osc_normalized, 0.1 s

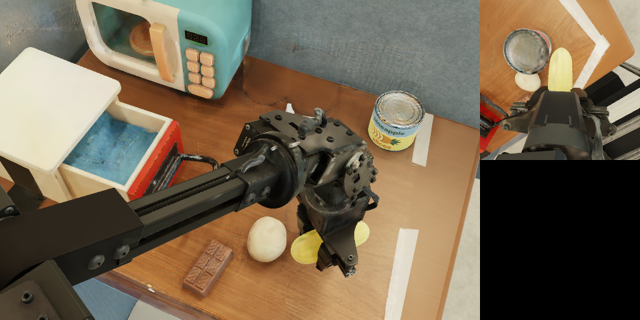R 244 -119 108, -1 -1 -100, -61 -79 1, 26. Camera 8 -147 593, 50 25 -83, 44 -90 0

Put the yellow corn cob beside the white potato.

[-0.016, -0.018, -0.077, -0.004, -0.003, 0.032, 1.00]
